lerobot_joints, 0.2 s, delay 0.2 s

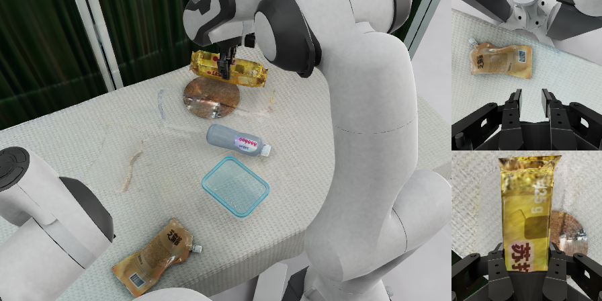R joints -1 29 -6 -110 4 139 80, 622 -321 85, -1 -1 -100, -72 69 0, 44. L joints 21 -65 -42 -175 -47 111 136, 245 176 194, 3 -9 -100, -31 94 -9, 27. Camera -141 101 981, 49 -26 -83, -48 -88 0
{"right_j1.pos": -0.8, "right_j2.pos": 29.1, "right_j3.pos": -5.8, "right_j4.pos": -110.0, "right_j5.pos": 3.5, "right_j6.pos": 138.6, "right_j7.pos": 80.0, "right_grip.pos": 52, "left_j1.pos": 20.8, "left_j2.pos": -65.5, "left_j3.pos": -42.4, "left_j4.pos": -175.3, "left_j5.pos": -46.6, "left_j6.pos": 111.1, "left_j7.pos": 136.1, "left_grip.pos": 32}

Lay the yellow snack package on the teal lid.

{"right_j1.pos": -1.1, "right_j2.pos": 27.5, "right_j3.pos": -5.5, "right_j4.pos": -111.7, "right_j5.pos": 4.0, "right_j6.pos": 138.9, "right_j7.pos": 79.7, "right_grip.pos": 5, "left_j1.pos": 21.2, "left_j2.pos": -65.6, "left_j3.pos": -42.6, "left_j4.pos": -175.3, "left_j5.pos": -46.6, "left_j6.pos": 111.0, "left_j7.pos": 136.4, "left_grip.pos": 32}
